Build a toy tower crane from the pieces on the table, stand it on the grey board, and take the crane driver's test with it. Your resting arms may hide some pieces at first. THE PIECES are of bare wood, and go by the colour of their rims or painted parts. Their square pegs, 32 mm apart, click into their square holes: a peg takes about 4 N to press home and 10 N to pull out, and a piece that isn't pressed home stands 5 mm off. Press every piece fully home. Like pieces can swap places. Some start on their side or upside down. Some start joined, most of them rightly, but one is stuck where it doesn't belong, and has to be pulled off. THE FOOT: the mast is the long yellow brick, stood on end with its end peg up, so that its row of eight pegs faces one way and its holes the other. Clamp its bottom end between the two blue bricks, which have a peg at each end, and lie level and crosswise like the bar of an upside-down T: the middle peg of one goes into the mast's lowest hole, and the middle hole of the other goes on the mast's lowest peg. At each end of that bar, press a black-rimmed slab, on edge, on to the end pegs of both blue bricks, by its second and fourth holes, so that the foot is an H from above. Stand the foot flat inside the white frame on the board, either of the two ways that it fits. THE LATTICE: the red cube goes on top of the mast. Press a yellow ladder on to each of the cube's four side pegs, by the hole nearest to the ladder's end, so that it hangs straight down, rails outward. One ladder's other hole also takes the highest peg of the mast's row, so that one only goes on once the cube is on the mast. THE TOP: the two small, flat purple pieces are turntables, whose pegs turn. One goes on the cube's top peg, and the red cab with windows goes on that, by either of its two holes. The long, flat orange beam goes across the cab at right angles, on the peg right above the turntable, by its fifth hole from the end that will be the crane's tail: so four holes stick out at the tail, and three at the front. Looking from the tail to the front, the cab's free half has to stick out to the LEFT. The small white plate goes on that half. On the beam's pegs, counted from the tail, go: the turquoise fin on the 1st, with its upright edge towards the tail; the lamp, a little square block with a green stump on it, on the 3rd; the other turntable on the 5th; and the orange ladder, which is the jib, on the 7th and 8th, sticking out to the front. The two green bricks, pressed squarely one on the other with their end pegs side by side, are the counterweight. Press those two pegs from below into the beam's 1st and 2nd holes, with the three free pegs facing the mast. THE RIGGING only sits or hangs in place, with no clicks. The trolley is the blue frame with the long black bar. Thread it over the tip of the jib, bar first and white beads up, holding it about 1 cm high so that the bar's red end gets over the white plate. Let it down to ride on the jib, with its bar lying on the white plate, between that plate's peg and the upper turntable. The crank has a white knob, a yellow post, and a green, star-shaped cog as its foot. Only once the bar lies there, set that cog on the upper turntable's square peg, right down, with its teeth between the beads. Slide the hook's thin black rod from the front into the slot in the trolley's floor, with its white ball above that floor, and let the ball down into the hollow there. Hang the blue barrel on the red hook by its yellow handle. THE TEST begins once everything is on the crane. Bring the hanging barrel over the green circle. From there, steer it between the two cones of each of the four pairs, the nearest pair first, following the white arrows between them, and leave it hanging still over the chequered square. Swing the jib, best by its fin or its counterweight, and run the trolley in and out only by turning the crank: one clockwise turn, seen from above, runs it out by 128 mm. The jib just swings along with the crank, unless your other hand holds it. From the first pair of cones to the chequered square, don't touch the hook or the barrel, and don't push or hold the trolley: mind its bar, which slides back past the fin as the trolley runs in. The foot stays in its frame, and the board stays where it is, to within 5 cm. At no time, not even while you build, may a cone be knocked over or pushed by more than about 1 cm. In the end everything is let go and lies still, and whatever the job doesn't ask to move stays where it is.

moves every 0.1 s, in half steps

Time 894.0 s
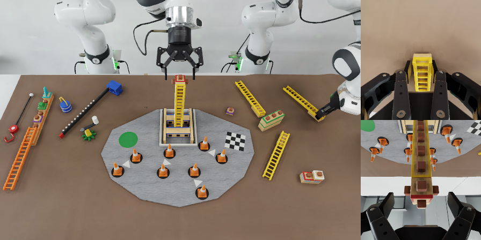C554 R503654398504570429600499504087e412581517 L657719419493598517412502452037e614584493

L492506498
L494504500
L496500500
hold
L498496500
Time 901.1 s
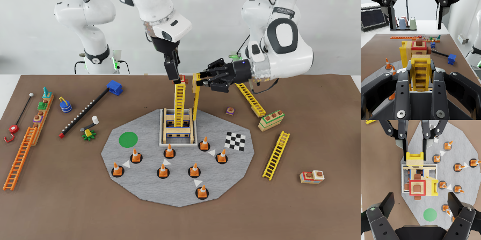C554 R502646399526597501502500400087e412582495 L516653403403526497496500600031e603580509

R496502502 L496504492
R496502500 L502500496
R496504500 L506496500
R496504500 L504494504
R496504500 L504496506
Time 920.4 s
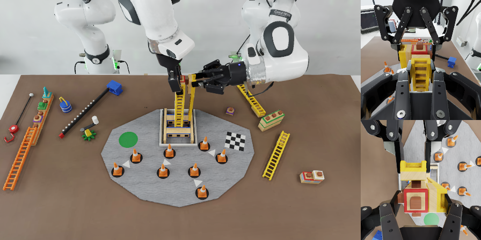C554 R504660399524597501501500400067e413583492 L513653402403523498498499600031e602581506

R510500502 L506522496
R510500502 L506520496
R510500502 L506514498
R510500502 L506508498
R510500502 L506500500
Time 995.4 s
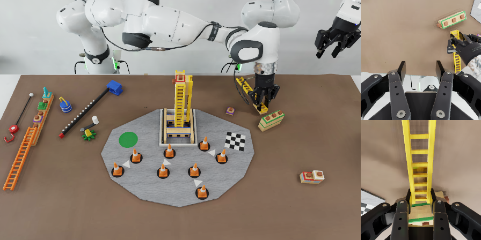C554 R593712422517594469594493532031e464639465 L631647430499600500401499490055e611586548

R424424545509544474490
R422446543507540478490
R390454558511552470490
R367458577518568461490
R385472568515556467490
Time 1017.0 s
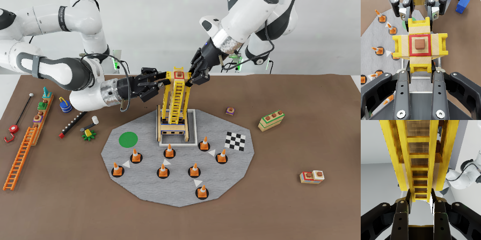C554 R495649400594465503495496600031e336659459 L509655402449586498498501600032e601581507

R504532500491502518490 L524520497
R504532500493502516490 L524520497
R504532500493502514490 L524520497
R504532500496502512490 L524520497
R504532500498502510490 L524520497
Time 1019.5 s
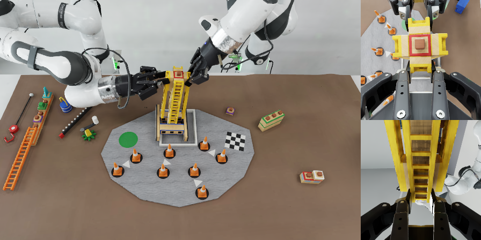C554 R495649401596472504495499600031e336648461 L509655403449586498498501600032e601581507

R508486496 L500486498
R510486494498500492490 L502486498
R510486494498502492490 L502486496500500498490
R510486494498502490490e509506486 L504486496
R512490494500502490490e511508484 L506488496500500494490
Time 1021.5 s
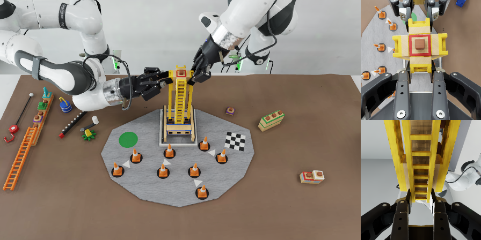C554 R497648400593462502498501600031e339649458 L511652402454589498500502600032e601581506

L494504500
L494504502
L494504502
L494504502
L494504502
R500502500 L494504502
L494504502
R500504500 L494506502
R500506500 L494508502
R500508500 L494512502
R500510500 L494514502
R500512500e502484502 L494516502
R500514500e502484502 L494516502
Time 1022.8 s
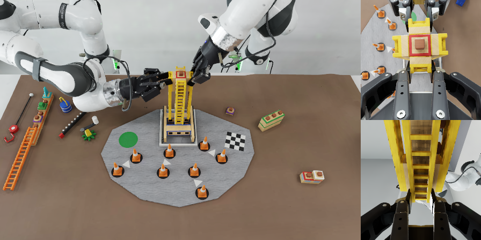C554 R497649400592462502498500600031e339649458 L511653402455589499500502600032e600581506

R500516500 L494518502
R500516500500502502490 L494520502
R500516500 L494520502500502500490
R500516502 L494520502
R500516502 L494520502
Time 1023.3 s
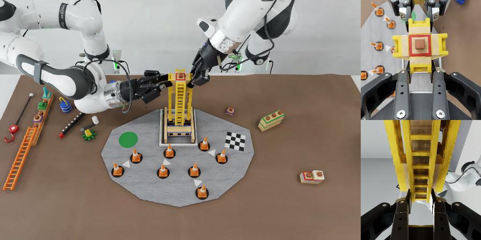C554 R497651400592461501499500600031e339649458 L511655402456590500500501600032e600581505

R500514502e502482502 L494518504
R500514502e502480502 L494518504
R500512502 L494516504
R500512502 L494516504
R500510502 L494514504
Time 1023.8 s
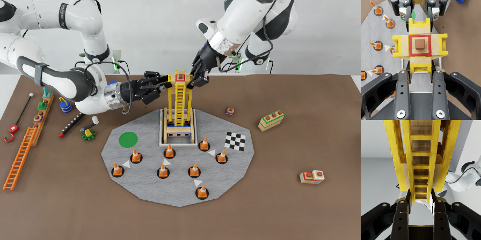C554 R497652400592460500499500600031e339649458 L511657402456590500501500600032e599581505

R502510502 L494514504
R502508502 L494514504
R502508502 L494512504
R502508502 L494512504
R502508502 L494512504
R502508502 L494512504
R502508502 L494512504
R502508502 L494512504
R502508502 L494512502
R502508502 L494512502
R502508502e510448504 L494512502
R502508502e518420505 L494512502
R502508502500500506490e528392507 L494512504
R502508500500498510490e538372509 L496512502
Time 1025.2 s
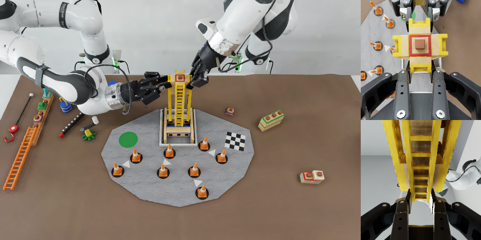C554 R496653400591458499500499600031e340645458 L511657402456590500501501600032e599581505

R504508500498498512490e546362512 L496510504
R504506500498498512490e553362514 L498510504
R504506502498498510490e557370516 L498510504
R504504502498498508490e561382516 L498508504
R504504502e565392517 L496508504
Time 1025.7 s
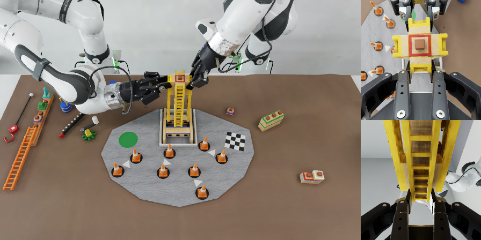C554 R496653400592461500500499600031e348625460 L511657401456590499501501600032e599581505

R504504502e569400517 L496508504
R504504502e571406517 L496508504
R504504502e575412517 L496508504
R504504502e579418519 L496508504
R504504502e583422519 L496508504
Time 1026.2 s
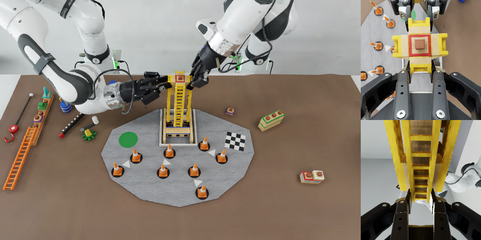C554 R497653400592462500500500600031e360610462 L511657401456590499501501600032e599581505

R504504502e585426521 L496508506
R502504504e589430523 L496508506
R502504504e593434524 L496508506
R502504504e595440526 L494506506
R502504504e597444526 L494506506
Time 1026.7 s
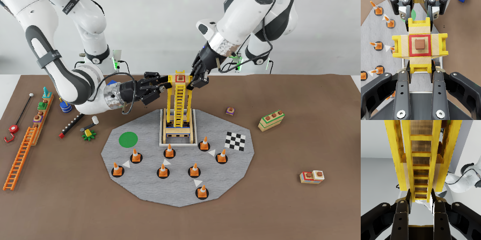C554 R497653400592462501500501600031e375599465 L511657401456590499501501600032e599581505

R502504504e599450528 L494506506
R502504504e601454530 L494508506
R502504504506498504490e603460532 L494508506
R502504504506498504490e605464532 L494508506
R502504504506500504490e605470534 L494508506
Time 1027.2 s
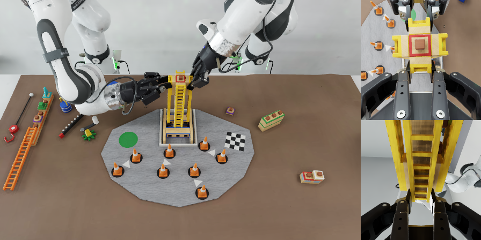C554 R497653399592461502499502600031e391592469 L511657401456590499501501600032e599581505

R502504506506500504490 L494508506
R502506506506500504490 L492508508
R500506508508500502490 L490508510
R496508508508500500490 L488508510
R496510508508500498490 L488510510
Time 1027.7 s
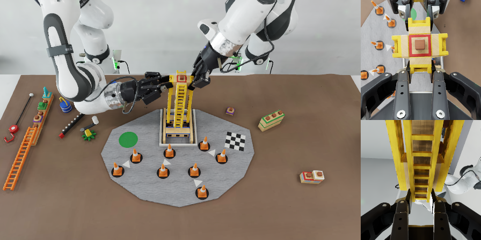C554 R498652399593463502499503600031e399590472 L512657401456590499501502600032e599581505

R496510508508500498490 L488510510
R496510508508500498490 L488510510
R496510508508500498490 L488510510
R496508508508500498490 L488508510
R496506508508500498490 L488506510
R496506508508500498527 L488504510500500502527
R494506508508500498527 L488504510500500502527
R496506508508500498527 L490504510500500502527
R494514508510500502520 L492504506500500502520
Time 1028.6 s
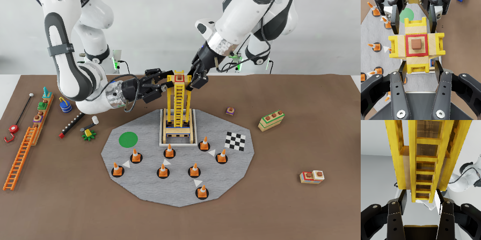C554 R499649400592460503499504600054e400589472 L510658403457590500503501600055e599581505

R488530504510500506508 L502500494500498502507
R482534501512502506500 L508496490
R482532499510502506500 L508496488
R486524499506502504500 L506496490
R486514499 L504492494
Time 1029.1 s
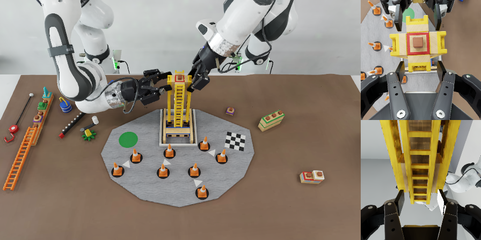C554 R497653400593462500499500600058e399589472 L511658402457590500502501600059e599581505

R488508500 L500490498
R474510499 L506476502
R460514502 L510464502
R436518504494496506500 L524446501500500500513
R416518507492494508500 L538432501500500498513
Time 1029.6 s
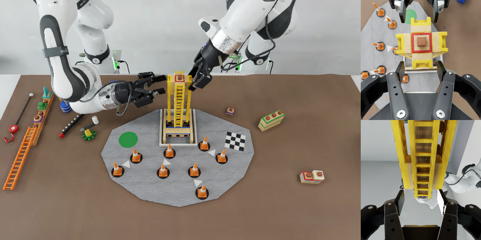C554 R491656399593465499501499600058e398589473 L512654401455589498501502600064e600581506

R408506506481492517500 L560442492502502490513
R408492508475490525500 L581458483501502484500
R420470509465484537500 L591488471501502476500
R430454509456478542500 L591512467499502474500
R440442508452470546500 L573520473499502476500
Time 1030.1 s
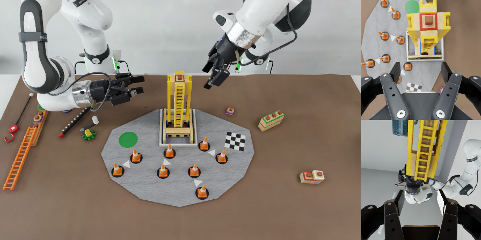C554 R473655399598483509493515599058e396586479 L524649397460591498500502600072e603581507

R442442506452466546500 L555520478499504478500
R442444502454462540500 L535516483501504482500
R440450500459458534500 L525514487501504486500
R442460498465458527500 L520510489501504486500
R446468494471460521500 L518508489500504488500
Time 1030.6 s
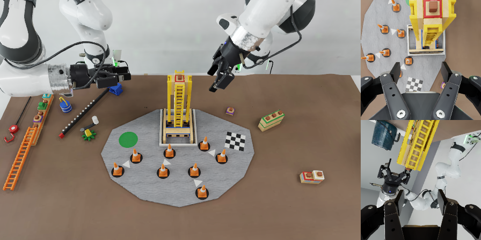C554 R463645400594514530466536587058e398584486 L527650396462593499500502600072e603581506

R460480492481468513500 L518506489500504488500
R470490491488474506500 L518506489500504488500
R480500491496482500500 L514504489500504490500
R486508491498486496500 L508502490500502492500
R488510492500488496500 L502502494
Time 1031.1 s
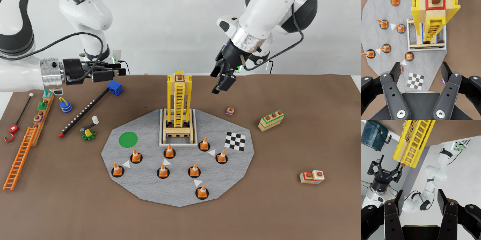C554 R460642400590522537457540581058e397584485 L530651395467594499502501600072e601581505

R490510494500490496500
R490508496500490496500
R492506496498490496500 L500498504
R492506494498490496500 L500498504
R496504494498494498500 L502498504
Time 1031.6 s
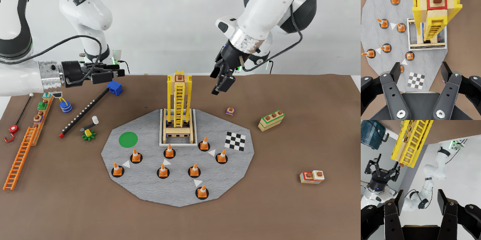C554 R458642399589521540455540580058e396585483 L530651395468595499502501600072e601581504

R498504496 L502498504
L502498504
R504500504 L500498504
R506498504 L500498504
R506498504 L500498504
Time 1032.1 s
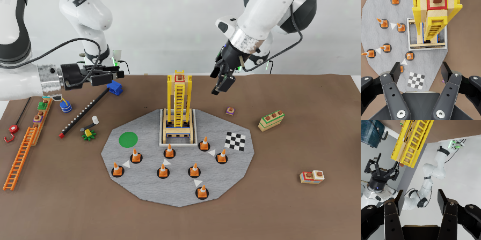C554 R458643399589520541454541579058e395586480 L530651395468595499502501600072e601581504

R504500504 L502498504
L502498504
L502498504
L502498504
L502498504
L502500504
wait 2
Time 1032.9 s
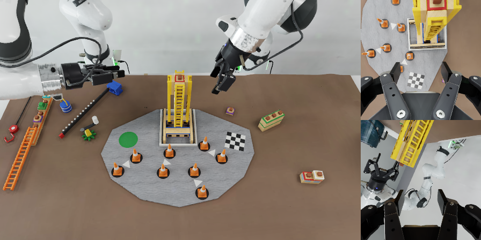C554 R459642399589521542454541579058e395586481 L530651395468595499502501600072e601581504

hold
hold
hold
hold
hold
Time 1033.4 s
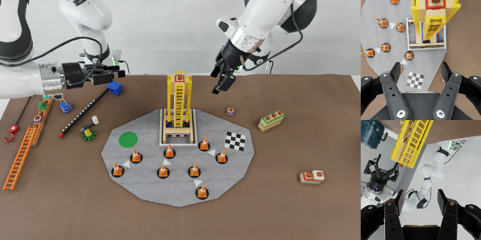C554 R459643399589521541454540579058e395585481 L530651395468595500502501600072e601581505

hold
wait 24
L506504496
L514508491498502496500
L541526476498502488500
L565542462499502482500
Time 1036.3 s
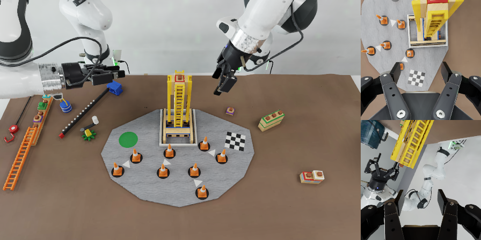C554 R459643399589521541454540579058e395585481 L533653394471596498502502600072e601581504

L596564442499500474500
L619582425501502468500
L632594411501502464500
L636600405502502460500
L638598401502504458500
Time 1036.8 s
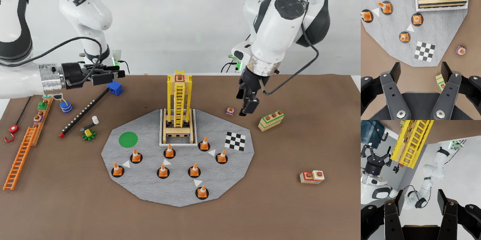C554 R459643399589521541454540579058e395585481 L556667383493600497502503600072e598583498

L636594399502504458500
L636592397502504458500
L638592395502502458500
L640594395502502458500
L642594395502502458500
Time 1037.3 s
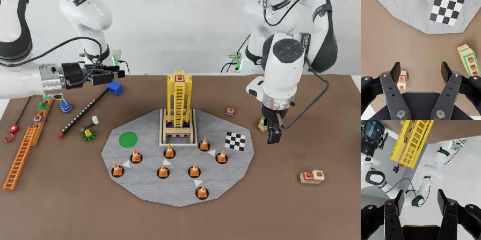C554 R459643399589521541454540579058e395585481 L583685368519598496504503600072e592588485

L644594395502502456500
L644594397502502456500
L636594403504502460500
L630594411503502464500
L609590426503502472500
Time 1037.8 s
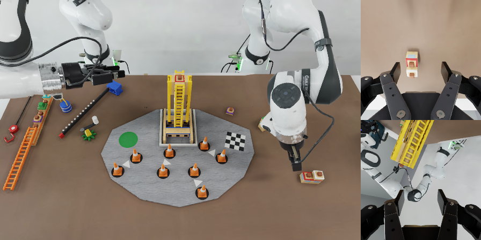C554 R459643399589521541454540579058e395585481 L607702354542591496505502600072e586598469

L594584440503502478500
L572570457503500484500
L557558468502500490500
L543544476502500494500
L537536479
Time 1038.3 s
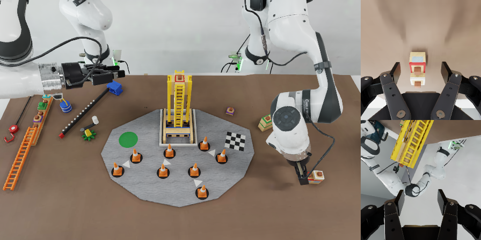C554 R459643399589521541454540579058e395585481 L617714349548588496506502600072e585606461

L535530483
L533530483
L531530485
L529530485
L525526487
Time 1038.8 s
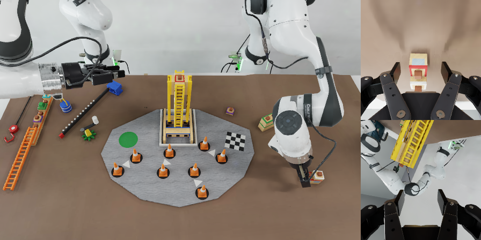C554 R459643399589521541454540579058e395585481 L620718349548588496505502600072e585608459

L523522487
L520518489502500496472
L518514489502500496472
L518512489502500496466
L518512489502500496481
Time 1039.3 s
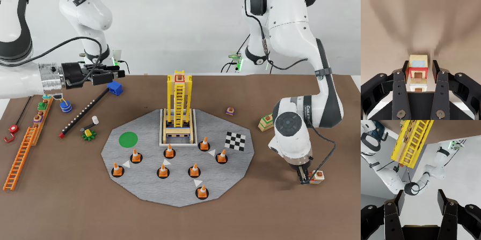C554 R459643399589521541454540579058e395585481 L620719349548587496505502600040e585608459

L518512489502500496490
L516510489502500498495
L512506488
L506502492
hold
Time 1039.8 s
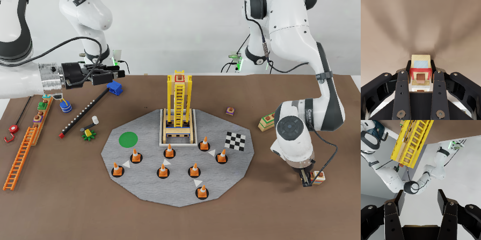C554 R459643399589521541454540579058e395585481 L623720347550587496506501600033e585610457

hold
L496500504
L498500506
L498500506
L498500506
L498500506
L498500506
L498500506
L498500506
L496500504
L496500504
L496500504
L496500502
L496500502
L496500502500500500468
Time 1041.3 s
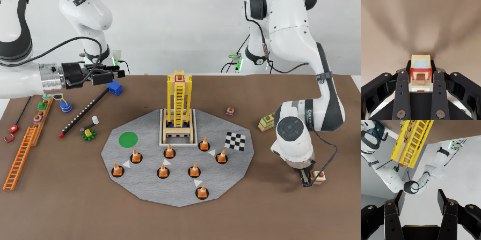C554 R459643399589521541454540579058e395585481 L623720347550587496506501600033e585610457

L496500502500500500468
L496500502500500500468
L496500502
L496500502
L496500502
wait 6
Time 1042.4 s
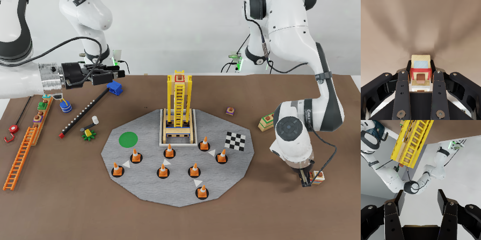C554 R459643399589521541454540579058e395585481 L622720347550587497506501600032e585610457

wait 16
L502494500
L502490500
L500474500
L498458498
L492436508500496502490
L485420517500492504490
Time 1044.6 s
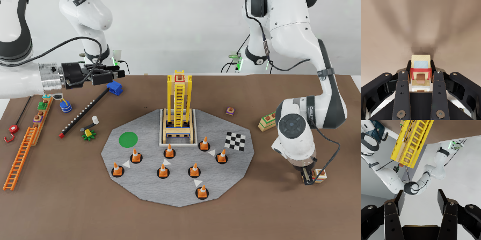C554 R459643399589521541454540579058e395585481 L623716348549587497504501600032e586608459

L466412547498476508490
L447410572498462510490
L424416605497444514490
L411422627497434516490
L405426640497426514490
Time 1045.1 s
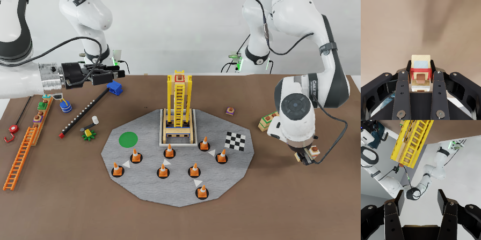C554 R459643399589521541454540579058e395585481 L613702364543590510473501596032e587599469

L402428648498422512490
L402434648500420508490
L400440648502422504490
L396460642504428502490
L391478636504434500490
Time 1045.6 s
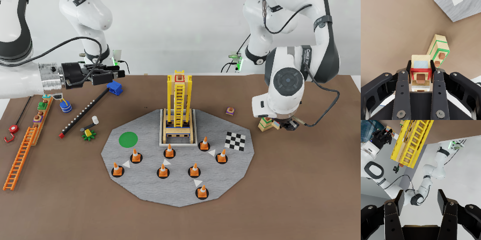C554 R459643399589521541454540579058e395585481 L594692392529591530430499571032e590590482

L383504630504444498490
L377522625506450496490
L375534621506454494490
L377540617506456494490
L394544598506464494490
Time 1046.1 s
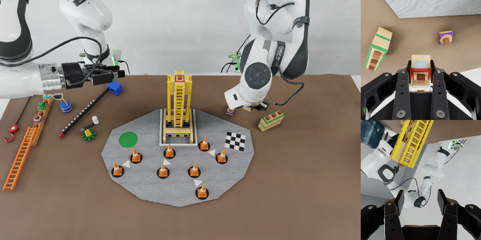C554 R459643399589521541454540579058e395585481 L571699416521588544411498545032e590587489

L411548579502470494490
L438550546500478498490
L457550522498484500490
L476542503496490500490
L484536489496494500490
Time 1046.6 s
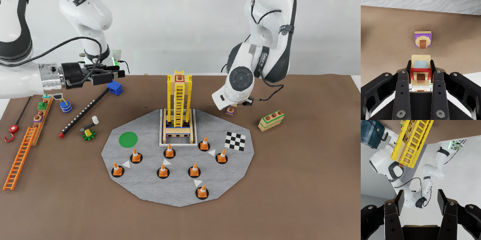C554 R459643399589521541454540579058e395585481 L563708427518586548406500535032e588587490

L485526483
L483518479
L483512479
L483508479
L483506479
